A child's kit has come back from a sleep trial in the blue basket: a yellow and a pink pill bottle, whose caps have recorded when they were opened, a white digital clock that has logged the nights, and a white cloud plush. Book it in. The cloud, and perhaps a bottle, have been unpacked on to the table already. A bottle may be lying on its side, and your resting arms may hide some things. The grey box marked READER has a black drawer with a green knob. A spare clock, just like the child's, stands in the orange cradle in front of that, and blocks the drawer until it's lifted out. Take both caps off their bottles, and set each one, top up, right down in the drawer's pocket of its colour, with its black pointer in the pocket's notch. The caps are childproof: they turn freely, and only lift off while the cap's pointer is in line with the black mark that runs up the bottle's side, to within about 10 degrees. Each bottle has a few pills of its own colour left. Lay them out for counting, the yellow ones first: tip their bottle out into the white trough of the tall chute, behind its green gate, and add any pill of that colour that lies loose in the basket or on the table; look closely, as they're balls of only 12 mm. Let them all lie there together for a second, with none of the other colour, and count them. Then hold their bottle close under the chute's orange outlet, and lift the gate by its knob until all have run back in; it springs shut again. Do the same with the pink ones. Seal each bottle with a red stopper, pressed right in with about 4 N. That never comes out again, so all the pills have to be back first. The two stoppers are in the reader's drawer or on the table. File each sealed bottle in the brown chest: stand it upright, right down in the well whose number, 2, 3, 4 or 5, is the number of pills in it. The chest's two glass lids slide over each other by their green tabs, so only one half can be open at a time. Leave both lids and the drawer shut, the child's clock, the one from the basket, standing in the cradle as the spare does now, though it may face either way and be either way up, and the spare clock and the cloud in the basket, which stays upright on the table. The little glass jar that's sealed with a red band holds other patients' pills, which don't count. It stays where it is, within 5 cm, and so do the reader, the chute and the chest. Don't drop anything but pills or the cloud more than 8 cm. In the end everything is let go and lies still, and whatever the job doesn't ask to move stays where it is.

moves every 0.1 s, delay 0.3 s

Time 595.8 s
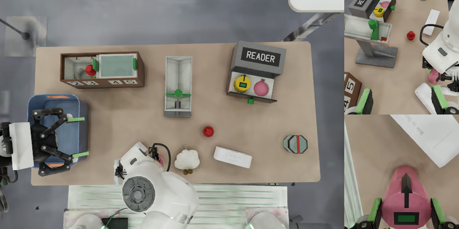C586 R484693215500600500501500600060e580585155 L449625243576564513517500401074e383581115

R502446523494519512490
R501447523493521512490
R499449527492522513490
R500451529492522513490
R501458534491522513490
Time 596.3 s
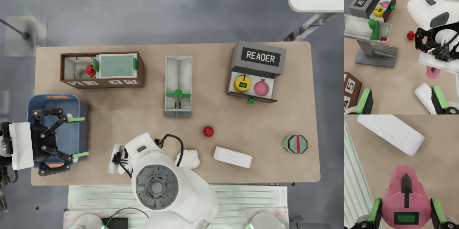C586 R484668223485599496527508596060e585582151 L449625243576564513517500401074e383581115

R500463538491522513490
R499478538491517511490 L510509502
R498490535493513509490 L521518503
R497497518496507504490 L534528506
R498496504 L538531508
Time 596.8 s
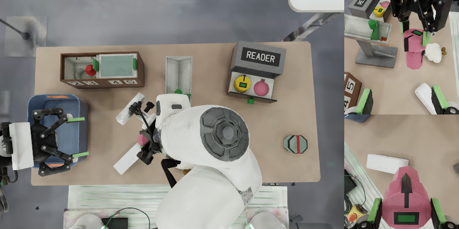C586 R484646242459591494559531574060e588582154 L449626243576564513517500401074e384581115

R498496495 L533527508
R501498499 L527521507
L513509504
R500498499 L504502501
R499498499 L499498500
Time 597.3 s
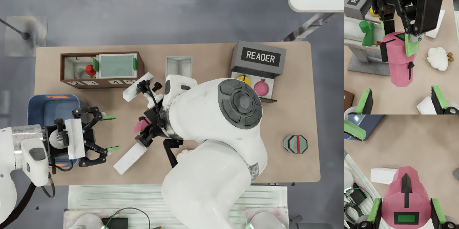C586 R483645249454589493564538567060e587584158 L465640246575564513517500401074e387580121

hold
hold
hold
hold
L510507501
